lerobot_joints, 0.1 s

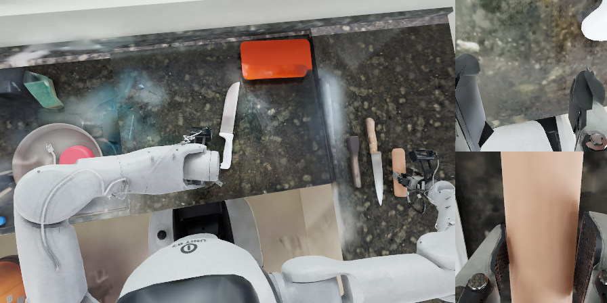R joints 91 -13 -156 -51 17 -45 10, 161 -784 27, 33 -4 -94, -11 -99 0, 43. L joints -15 -88 27 -95 -76 54 -16, 293 -61 52, -2 -9 -100, -18 -98 9, 51. Camera 292 -49 972, 5 -10 -99, -14 -99 9
{"right_j1.pos": 91.1, "right_j2.pos": -12.8, "right_j3.pos": -155.8, "right_j4.pos": -51.4, "right_j5.pos": 17.0, "right_j6.pos": -45.1, "right_j7.pos": 10.0, "right_grip.pos": 36, "left_j1.pos": -15.1, "left_j2.pos": -88.3, "left_j3.pos": 26.7, "left_j4.pos": -95.4, "left_j5.pos": -76.2, "left_j6.pos": 54.3, "left_j7.pos": -16.1, "left_grip.pos": 43}

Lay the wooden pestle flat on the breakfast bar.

{"right_j1.pos": 91.1, "right_j2.pos": -12.9, "right_j3.pos": -155.9, "right_j4.pos": -51.5, "right_j5.pos": 17.1, "right_j6.pos": -45.2, "right_j7.pos": 10.0, "right_grip.pos": 51, "left_j1.pos": -15.1, "left_j2.pos": -89.7, "left_j3.pos": 26.8, "left_j4.pos": -93.4, "left_j5.pos": -75.8, "left_j6.pos": 54.0, "left_j7.pos": -17.2, "left_grip.pos": 42}
